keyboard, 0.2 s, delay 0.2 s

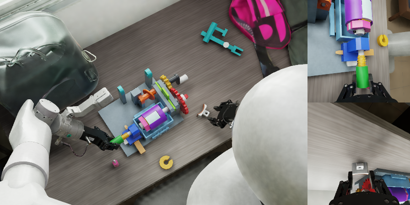R 196 1163 354, -44 86 26, -50 0 -86, 35. L -125 1147 258, 66 75 -8, 48 -50 -72, 24. Camera 1220, 0 95 32, 100 0 0

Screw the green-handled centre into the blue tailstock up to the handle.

L> d4 w3 x24
